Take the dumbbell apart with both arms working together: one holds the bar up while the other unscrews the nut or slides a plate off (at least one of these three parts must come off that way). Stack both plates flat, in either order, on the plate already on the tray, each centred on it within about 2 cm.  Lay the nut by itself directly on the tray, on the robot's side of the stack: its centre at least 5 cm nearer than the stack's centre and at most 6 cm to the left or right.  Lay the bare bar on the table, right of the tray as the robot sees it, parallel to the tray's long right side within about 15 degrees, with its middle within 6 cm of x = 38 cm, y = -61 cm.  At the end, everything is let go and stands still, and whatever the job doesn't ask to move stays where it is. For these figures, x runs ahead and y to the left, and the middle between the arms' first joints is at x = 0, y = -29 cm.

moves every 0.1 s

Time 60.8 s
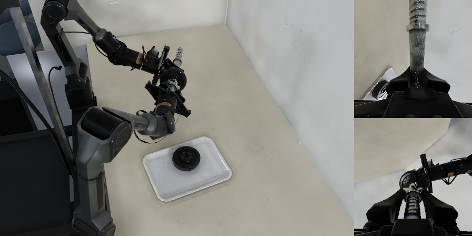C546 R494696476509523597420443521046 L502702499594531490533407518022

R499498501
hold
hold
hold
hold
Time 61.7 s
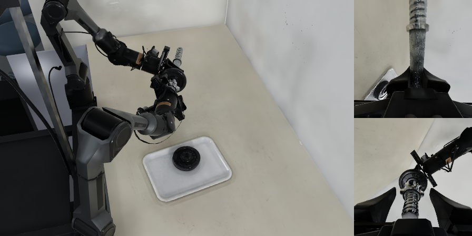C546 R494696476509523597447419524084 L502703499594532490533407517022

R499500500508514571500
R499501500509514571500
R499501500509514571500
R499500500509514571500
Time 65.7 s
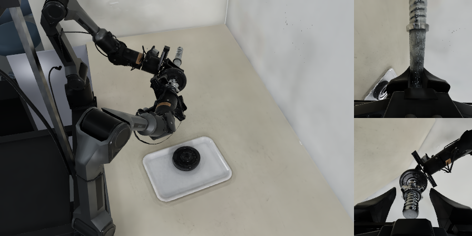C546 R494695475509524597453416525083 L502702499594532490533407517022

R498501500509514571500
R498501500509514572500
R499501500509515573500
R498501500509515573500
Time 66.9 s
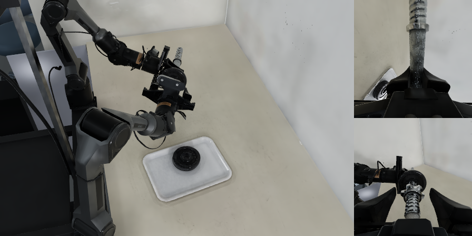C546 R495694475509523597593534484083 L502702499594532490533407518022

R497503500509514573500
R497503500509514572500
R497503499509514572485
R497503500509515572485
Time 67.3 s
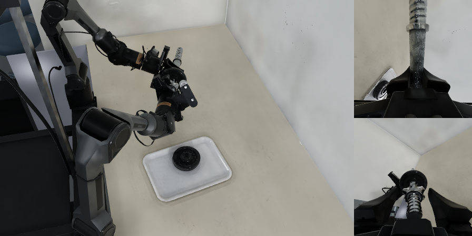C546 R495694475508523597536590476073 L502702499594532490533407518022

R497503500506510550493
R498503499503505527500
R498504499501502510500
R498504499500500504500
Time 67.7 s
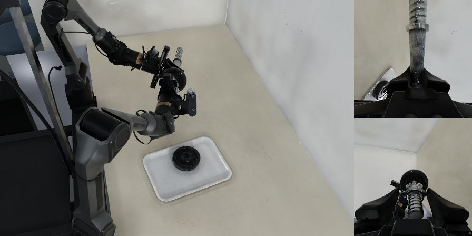C546 R495694475508522597504597477069 L502702499594532490533407518022

R498504499
R498504499
R498504499
R499503499
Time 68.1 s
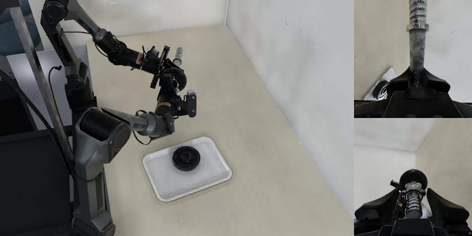C546 R495694475508523597503597477069 L502702499594532490533407518022

hold
hold
hold
hold
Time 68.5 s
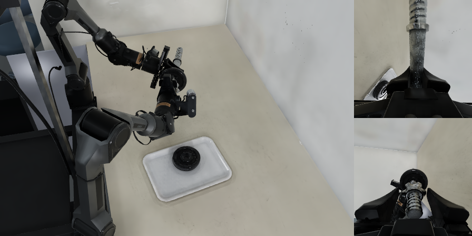C546 R494694475508522597502597478069 L502702499594532490533407518022

hold
hold
R500501500497496477471
R500501500495491455471
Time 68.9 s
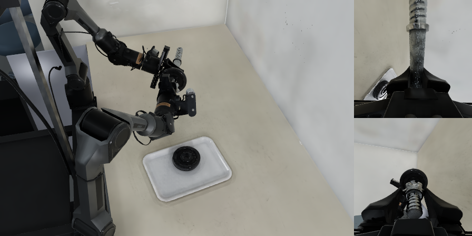C546 R494695475508523597514596477051 L502702499594532490533407518022

R500501499493487437485
R501499500493486431495
R500499500492486429495
R500498500493485429495
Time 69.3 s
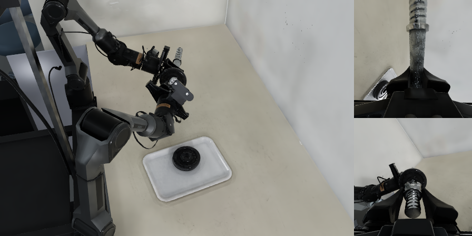C546 R494695474508523597579558480046 L502702499594532490533407518022

R500498500493485430505
R500498500493485430500
R499498501493485430500
R499498501493485429500
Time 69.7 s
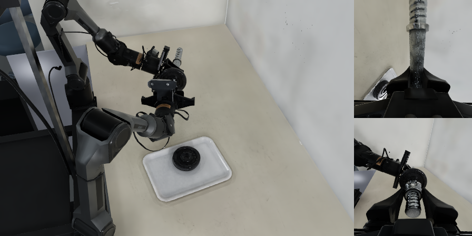C546 R494695474508523597599484495046 L502702499594532490533407518022

R499498500493485429500
R500498500493485429500
R500498500493485430500
R500498500492485430500
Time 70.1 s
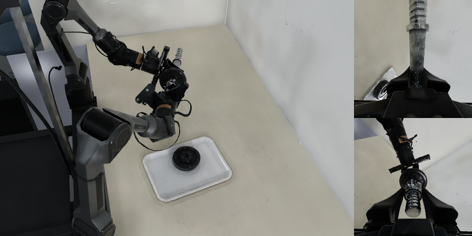C546 R494695474509523597557419514046 L502703499594532490533407518022

R499498500492485430500
R500498500492485430500
R500498500492485429500
R500498500492485429500
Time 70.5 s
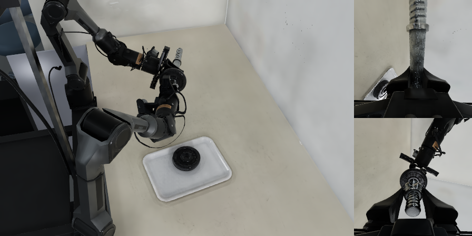C546 R494695474508522597481405524046 L502703499594532490534408518022

R500499500492486429500
R500499500492486429500
R499499500497495475538
R500499501502505521538
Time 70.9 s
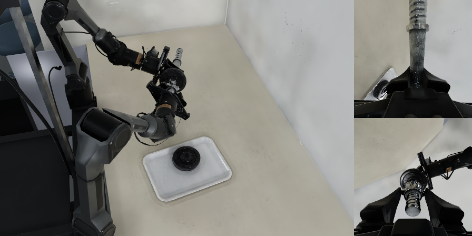C546 R494696474508522597430431521069 L502703499594532490534407518022

R500499501505512555525
R500499500507514567505
R501499500507515570500
R501499500507515571500
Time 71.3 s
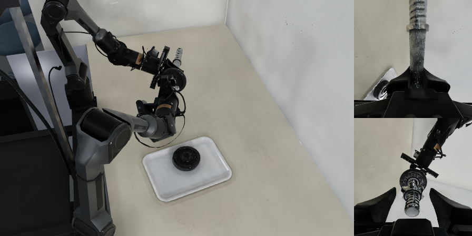C546 R494695474508523597496403523083 L502703499594532490534407518022

R501499500508515571500
R501499500508515571500
R500499500508515571500
R501499500508516572500
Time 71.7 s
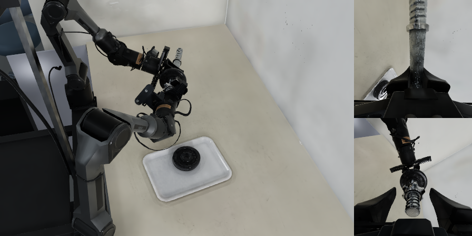C546 R493695474507523597569429512083 L502703499594532490533407518022

R501499500508516572500
R501499501508516572500
R501498501508516572500
R501498501509516572500
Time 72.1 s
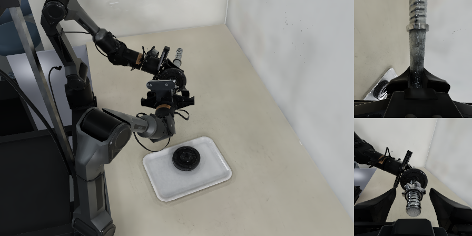C546 R493695474507523597600500493083 L502703499594532490533407518022

R502498500508516571500
R502498500508516571500
R501498500508516571493
R501498500508516571493
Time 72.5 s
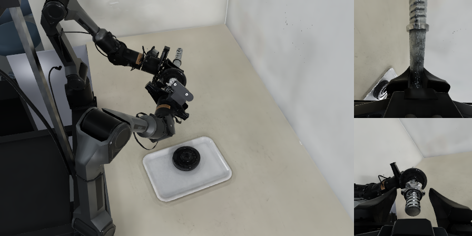C546 R493695474507523597567571479079 L502703499594532490533407518022

R502498500508516571480
R502498500508516571483
R502498500503507525472
R502498500498498479479
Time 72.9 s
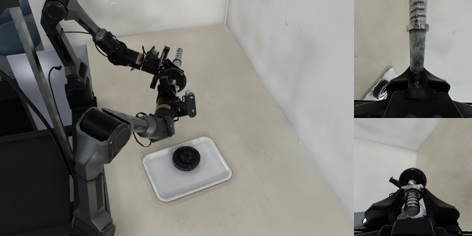C546 R494695474507522597516596477047 L502703499594532490533407518022

R502498499494491445491
R502498499493488433494
R502498499492487430494
R502497499492486429494
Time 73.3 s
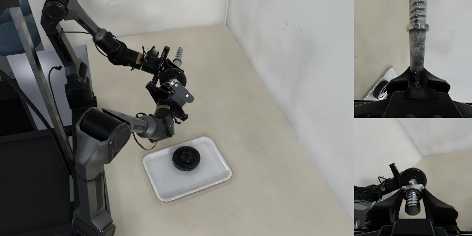C546 R494695474507523597577560480046 L502702499594532490533407517022

R502497499493486429504
R501497500493486429500
R500497500493485428500
R500497500492485428500
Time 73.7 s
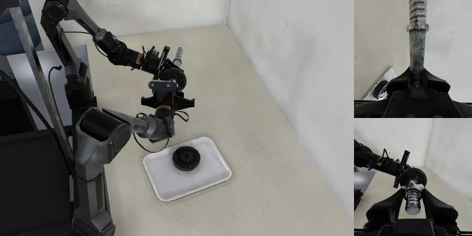C546 R494695473508523597599486495046 L502702499594532490533407517022

R500497500492485428500
R499497500493485429500
R500497500492485429500
R499497500492485428500
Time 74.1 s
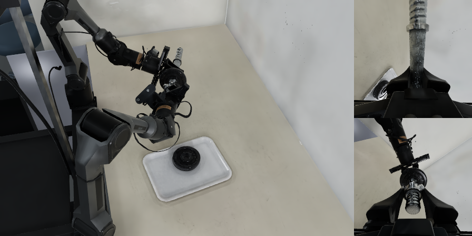C546 R494695473509523597559420513046 L502702499594532490533407518022

R499498500492485428500
R499498500492485428500
R499499500491485428500
R498499500491485428500
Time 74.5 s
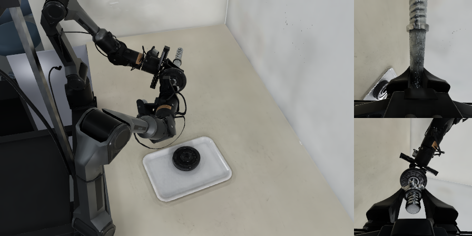C546 R494695473509522597481405523046 L502702499594532490533407518022

R498500500491485428500
R499500500491486429500
R499500500493490452500
R499501500496495474500
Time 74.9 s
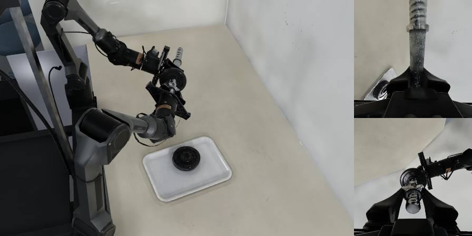C546 R494695473508521597423440520046 L502702499594532490533407518022

R500501500498499492500
R500501500498500497500
hold
hold
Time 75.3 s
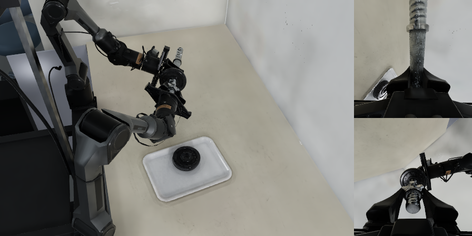C546 R494695473508522597420443519046 L502702499594532490533407517022

R500501500501505521538
R500500500504509544538
R500499500507513562525
R501497500508515569505
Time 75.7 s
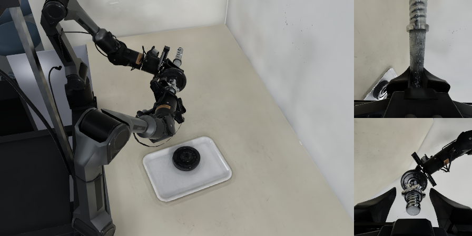C546 R493696473508524597455414525083 L502702499594532490533407517022

R502497500509516571500
R501497500509516571500
R501497500509515571500
R502497500509516571500
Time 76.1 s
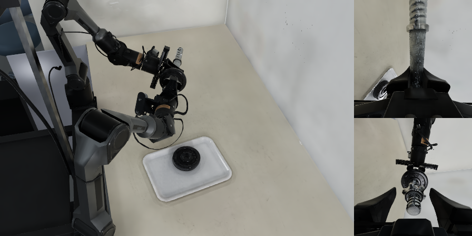C546 R493696473508524597533408520083 L502702499594532490533407517022

R502497500509516572500
R502497500510516572500
R502497500510516572500
R502497500510516572500
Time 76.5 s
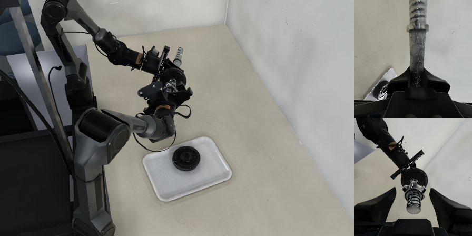C546 R493695473508525597591458504083 L502702499594532490533407517022

R501497500510516572500
R501497500510516572500
R501496500510516572500
R502496500510516572500
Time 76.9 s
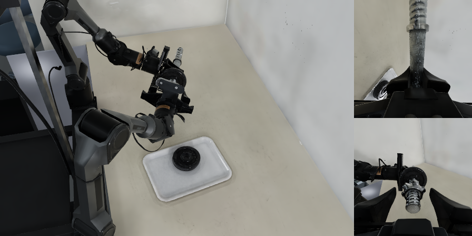C546 R493696473507525597592535484083 L502702499594532490533407517022

R502496500510516571494
R502496500510516571494
R502496500510516571480
R502496500510516571482
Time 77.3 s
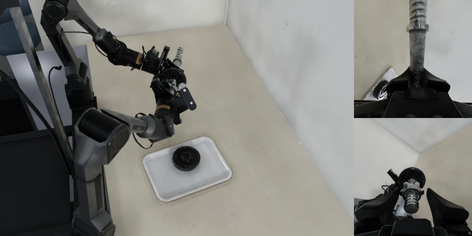C546 R494696473507524597535590475064 L502702499594532490533407517022

R502496500505507525472
R502496500500497480479
R502496499496490446491
R502497499494487434494
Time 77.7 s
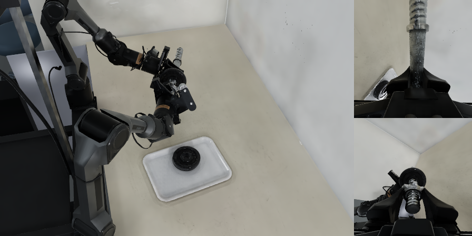C546 R493695473507524597551583476046 L502703499594532490533407517022

R502497499494486431494
R502497499494486431494
R502497499494486430504
R501496499494485430500
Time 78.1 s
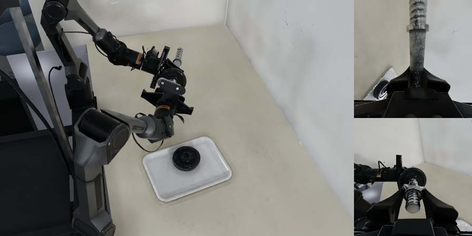C546 R493695473508524597597521487046 L502703499594532490533407518022

R501496499494485429500
R500496499494485429500
R500496500493484429500
R500497500493484429500
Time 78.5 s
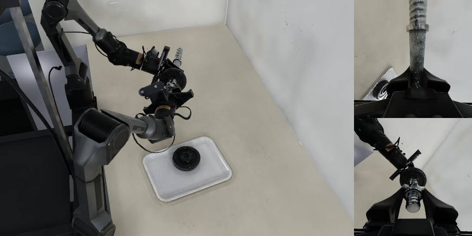C546 R494695472509524597584446505046 L502702499594532490533408518022

R499497500493484429500
R499498500493484429500
R499498500493484429500
R499499500492484429500
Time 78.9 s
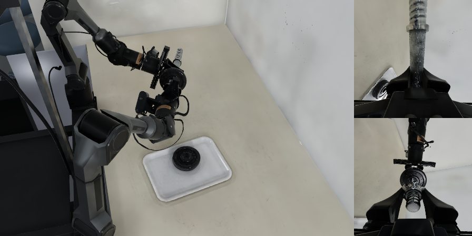C546 R494695472509523597518404521046 L502702499594532490533408519022

R498500500492484428500
R498500500492484428500
R498500500492484429500
R499501500492485429500
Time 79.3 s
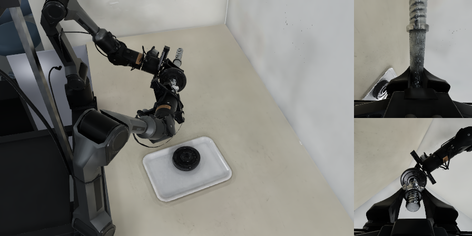C546 R494695472509522597440423523046 L502702499594532490533407518022

R499500500497495475538
R499500500502504520538
R500500500506511556525
R501500499508514568505
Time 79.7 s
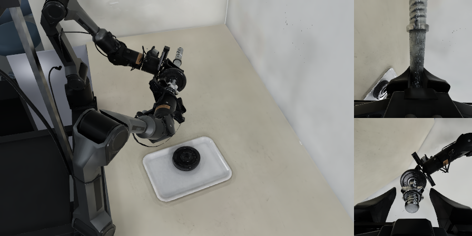C546 R493695472508523597452416524083 L502702499594532490533407517022

R502499499509515571500
R502499500509516572500
R501499500509516572500
R502499500510516573500
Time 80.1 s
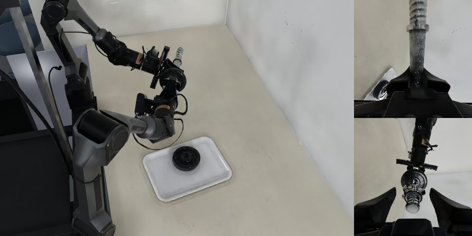C546 R493695472508524597530407521083 L502702499594532490533407517022

R502498500510516573500
R502498500510516573500
R502498500510516573500
R502498500510516573500
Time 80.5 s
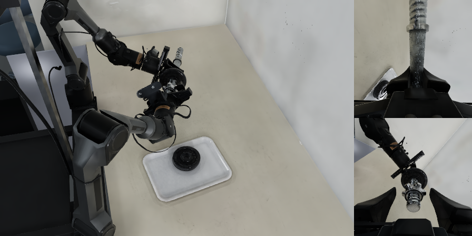C546 R493695472508525597590456504083 L502702499594532490533407517022

R502498500510516573500
R502497500510516573500
R501497501510516573500
R501497501510516572500
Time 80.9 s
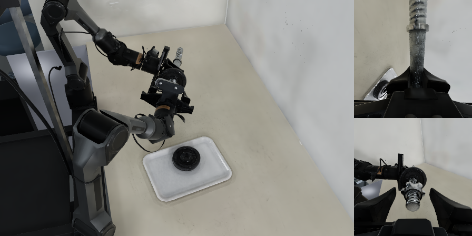C546 R493695472507525597593534484083 L502702499594532490533407517022

R501497500510517572500
R502497500510517572500
R502497500510517572485
R503497500510516572485
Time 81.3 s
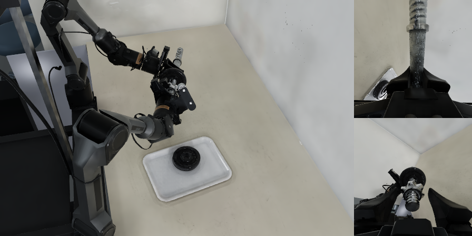C546 R493695472507524597536590475073 L502702499594532490533407517022

R503497500507511549493
R503497500504507526500
R503497500502503508500
R503498499502502502500
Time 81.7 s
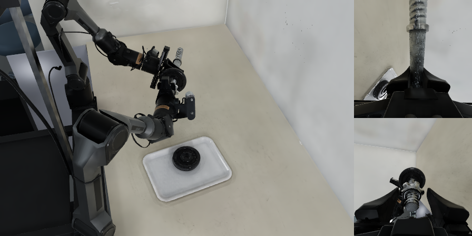C546 R493695472507524597505597476069 L502702499594532490533407517022

R503497499
R503497500
R502497500
R501498500
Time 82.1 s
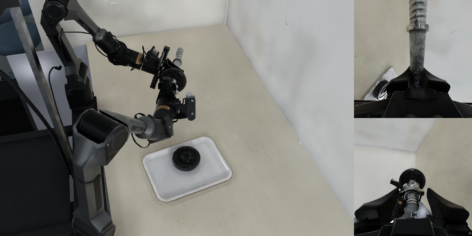C546 R494695472509523597503597477069 L502702499594532490533407517022

hold
hold
hold
hold
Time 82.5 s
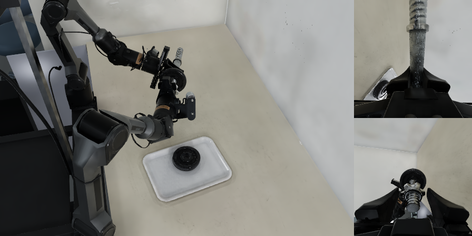C546 R494694472509522597503597477069 L502702499594532490533407517022

hold
hold
R500500500497495478471
R500500500494490455471
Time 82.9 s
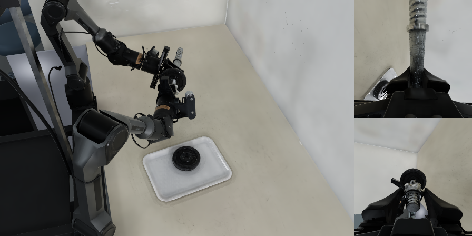C546 R494694472508522597515596477050 L502702499594532490533407518022

R500500500492487438485
R499500500492485431495
R499499500492485430495
R499499500492485430495
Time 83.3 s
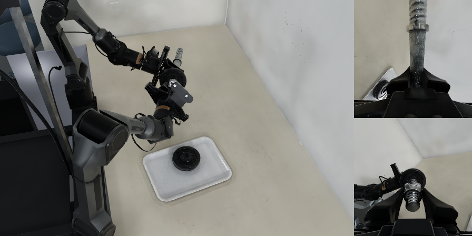C546 R494694472509523597579557479046 L502702499594532490533407518022

R499499500492485430505
R498499500492484429500
R499499499492484429500
R499499499492484430500
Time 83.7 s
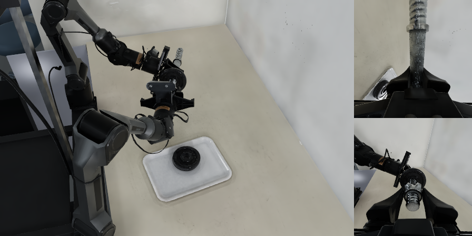C546 R493694472509523597598482495046 L502702499594532490533407518022

R499499500492485430500
R499499500492485430500
R498499500491485430500
R498499500491485430500
